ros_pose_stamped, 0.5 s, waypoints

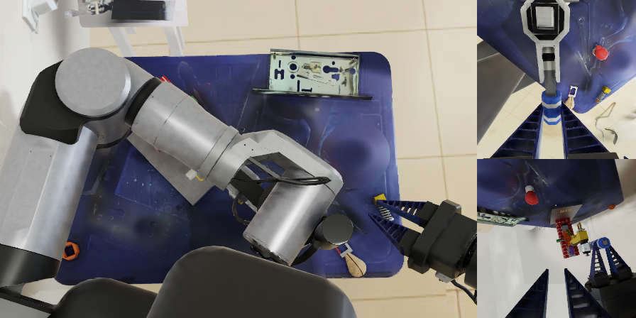R 288 -188 229, 22 82 -53, -91 37 20, 24. L 221 -55 206, 1 0 -100, 89 -45 1, 24. Camera 138 -1 1166, 18 5 -98, 28 -96 0
right_pose: {position: {x: 0.2882, y: -0.1881, z: 0.2293}, orientation: {x: -0.447, y: 0.750, z: 0.342, w: 0.347}}
right_gripper: {position: 0.0240}
left_pose: {position: {x: 0.2208, y: -0.0550, z: 0.2057}, orientation: {x: 0.853, y: 0.522, z: 0.004, w: 0.001}}
left_gripper: {position: 0.0238}

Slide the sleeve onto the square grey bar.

right_pose: {position: {x: 0.2884, y: -0.1881, z: 0.2296}, orientation: {x: -0.447, y: 0.750, z: 0.342, w: 0.347}}
right_gripper: {position: 0.0243}
left_pose: {position: {x: 0.2261, y: -0.0429, z: 0.2056}, orientation: {x: 0.853, y: 0.521, z: 0.004, w: 0.000}}
left_gripper: {position: 0.0000}
